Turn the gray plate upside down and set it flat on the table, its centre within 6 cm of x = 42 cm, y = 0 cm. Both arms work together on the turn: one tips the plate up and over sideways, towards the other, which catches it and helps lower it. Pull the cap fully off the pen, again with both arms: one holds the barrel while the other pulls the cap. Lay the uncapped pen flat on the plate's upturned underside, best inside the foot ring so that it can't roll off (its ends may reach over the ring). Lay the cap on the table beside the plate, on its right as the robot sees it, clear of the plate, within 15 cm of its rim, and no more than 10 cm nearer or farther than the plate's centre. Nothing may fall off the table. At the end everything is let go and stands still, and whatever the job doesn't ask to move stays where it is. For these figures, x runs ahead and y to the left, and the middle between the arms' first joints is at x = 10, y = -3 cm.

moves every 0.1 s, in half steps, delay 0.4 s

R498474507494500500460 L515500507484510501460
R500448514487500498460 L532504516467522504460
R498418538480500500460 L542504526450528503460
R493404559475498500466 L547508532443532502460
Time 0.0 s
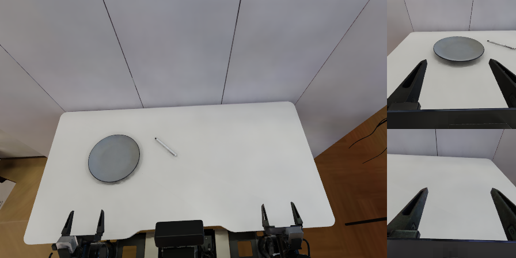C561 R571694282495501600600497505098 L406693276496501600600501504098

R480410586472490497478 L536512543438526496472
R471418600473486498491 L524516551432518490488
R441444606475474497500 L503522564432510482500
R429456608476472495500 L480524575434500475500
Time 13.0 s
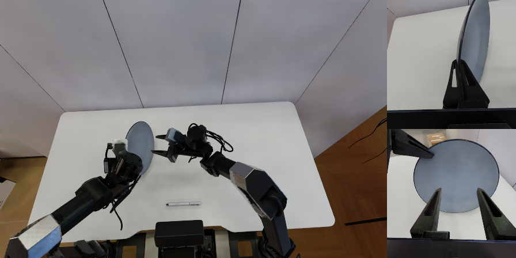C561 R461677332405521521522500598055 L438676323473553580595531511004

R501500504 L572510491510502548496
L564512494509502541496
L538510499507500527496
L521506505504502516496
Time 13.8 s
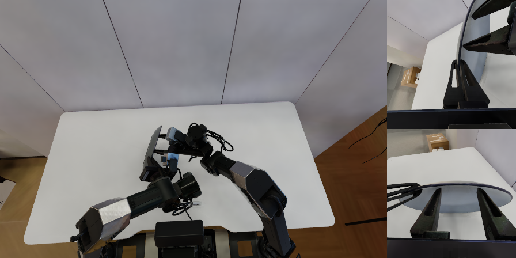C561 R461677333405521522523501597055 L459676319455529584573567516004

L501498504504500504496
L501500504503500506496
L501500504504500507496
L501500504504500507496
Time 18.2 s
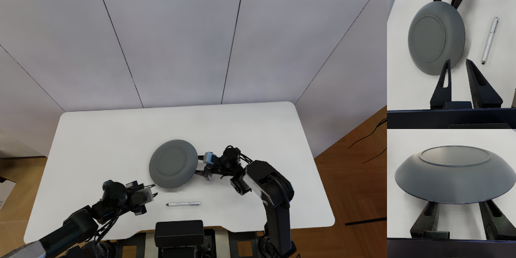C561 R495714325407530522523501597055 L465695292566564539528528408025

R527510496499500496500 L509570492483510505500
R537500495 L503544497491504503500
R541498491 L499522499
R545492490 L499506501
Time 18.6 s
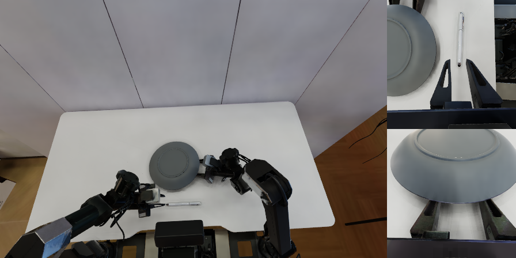C561 R497722324410539520523501597055 L471707286571570507507504400025

R548486490
R544456485501502499500
R539430480499500496500
R517434442502488484500
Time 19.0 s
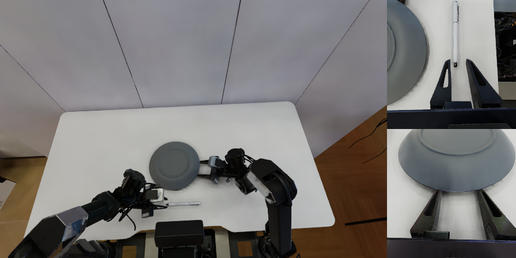C561 R504721323410540520522501597055 L471713286571570503505500400025

R499454412502480473500
R485478387498474466500
R480484378498470466500
R480488386498472469500
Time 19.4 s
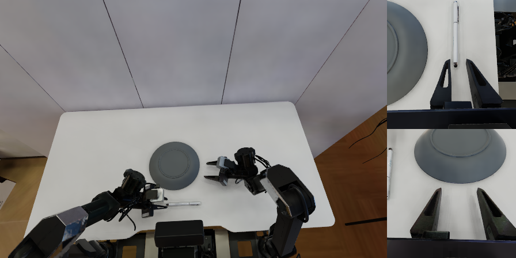C561 R511712318412544518520500598055 L471713286571570503505500400025

R482490398498474472500
R487508435499482482500
R491524464499490493500
R497524486
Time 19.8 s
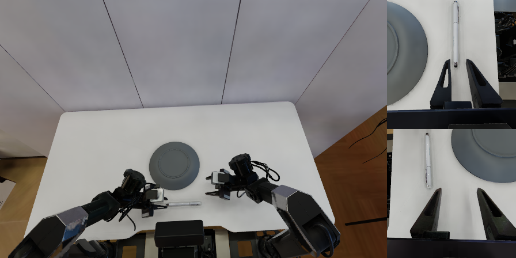C561 R509710296424564503504500600055 L471713286571570503505500400025

R503518489
R500506494
R500504494
R501504496
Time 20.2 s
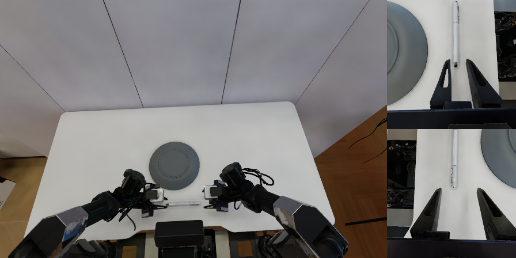C561 R507712288429570497496500600055 L471713286571570503505500400025

R501504496
R501504496
R501504496
R501504496
R501504496
R501504496
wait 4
R487516498500500500470 L518516502
R473532498500502500470 L535530502
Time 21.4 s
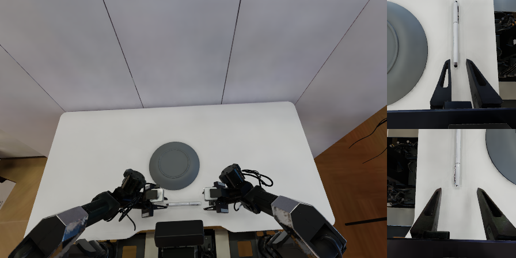C561 R507713288429570497496500600055 L471713286571570503505500400025

R468544495499502499481 L545544498497504503500
R466544494 L545550495497506503500
R473534495 L537542498
R477526497 L527536493
R489514497 L514522495
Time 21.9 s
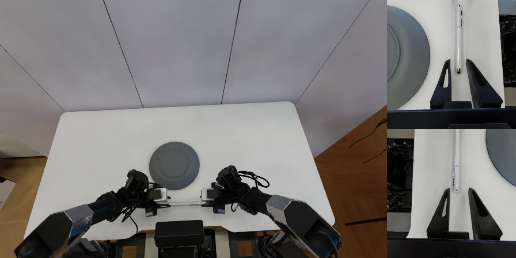C561 R503717288429570498498500600026 L476716287572570505505502400025

R496506499 L506512494
L500504497
L501502499
hold
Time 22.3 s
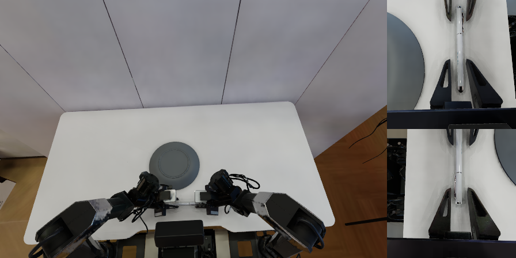C561 R499722287429570498497500600026 L482722287571570503503501400025

hold
R501500499500500500474 L501504499499500501474
R500500500500500500474 L501506499499500501474
R501490501501502499486 L501496499499500501487
R500482500501502499492 L501484499499500501493
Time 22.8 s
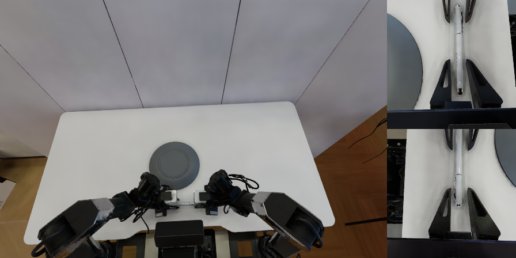C561 R499722287429570498497500600026 L482722287571570503503501400025

R503466500500500500492 L501470499500500500493
R503456500500500500492 L500458500500498500493
R517456503 L500458500
R530460502 L500462500
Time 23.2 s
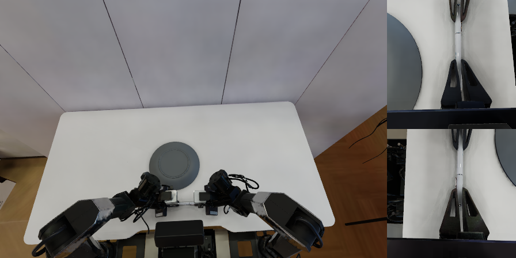C561 R499721287429571498497500600009 L482722287571571502503500400008

R549474505 L499476501
R556482507 L500484503
R551490507 L501492501
R544494505 L501494501
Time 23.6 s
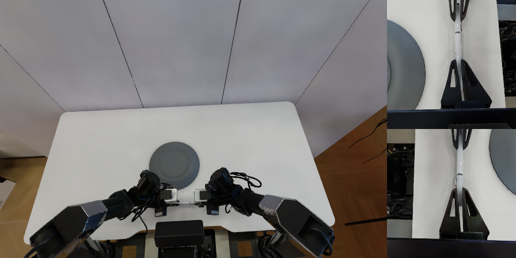C561 R501715287430571497497501600009 L482715286571571502503499400008

R525496506 L501496501
R511496506 L501496501
R501494504 L501496501
R500494503 L501496501
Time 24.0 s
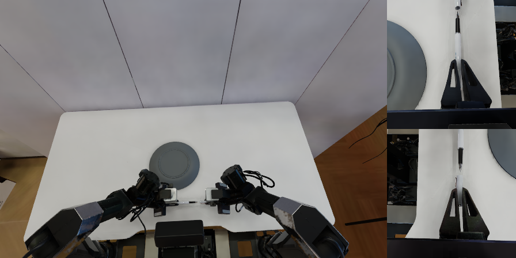C561 R511713287430571497497501600009 L482714286571571502503500400008

R500494503 L501496501
R500494503
R500494503
R500494503
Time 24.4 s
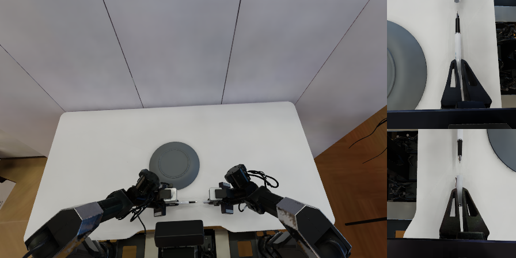C561 R512713287430571497498501600009 L482714286571571502503500400008

R500496503
R500496503
hold
hold
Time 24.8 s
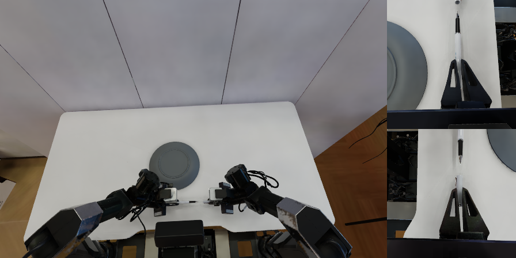C561 R512713287430571498498501600009 L482713286571571502503500400008

R504500524 L495498524
R508500548 L491496548
R514504581 L486496583
R516506598 L483500600
R518508611 L481500616
R519508612 L479502614
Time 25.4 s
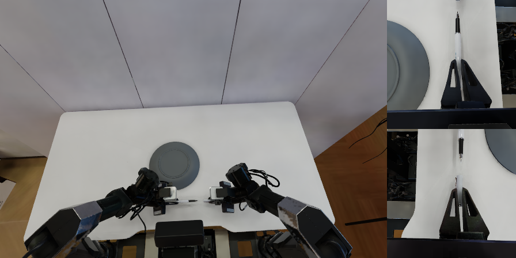C561 R513712291429571498497500600009 L481712290571570503503501400008

R519510609 L479504614
R519512606 L479506614
R511532570 L484522590
R506550535 L489538566
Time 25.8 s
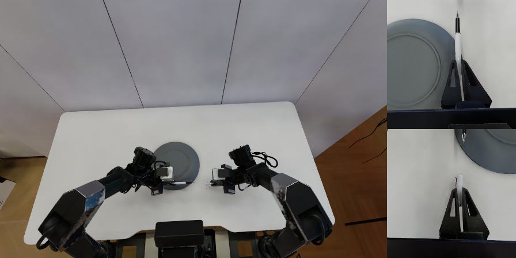C561 R516713310429571498496500600009 L478710310571570503503502400008

R501548507 L494544528
R500536500 L500540508
R501520499 L500524500
R501510499 L500512497
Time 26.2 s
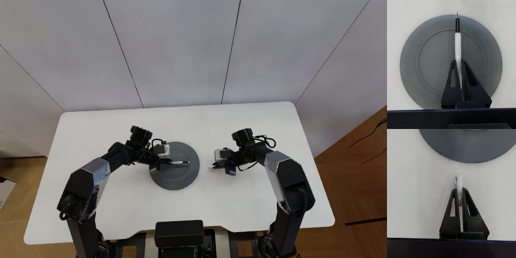C561 R519718324429571499498500600009 L474711327571571504504502400008

L501504499
L501504499
hold
L501504499
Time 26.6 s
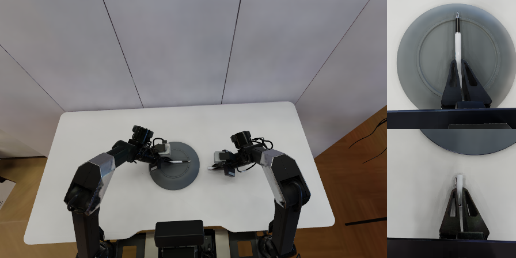C561 R519722324429571498498500600009 L474716328570571503504500400008

L501504499
L501504499
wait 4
R500500500500500500520 L500500500500502500521
R500500500500500500520 L499500499500500500521
R500500500500500500516 L500500500500500500516
hold
hold
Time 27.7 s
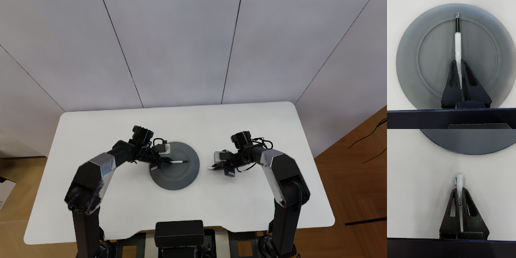C561 R519722324429571498498501600011 L474716328571571503503501400011

hold
hold
R507480499 L492480500
R516462499 L483462500
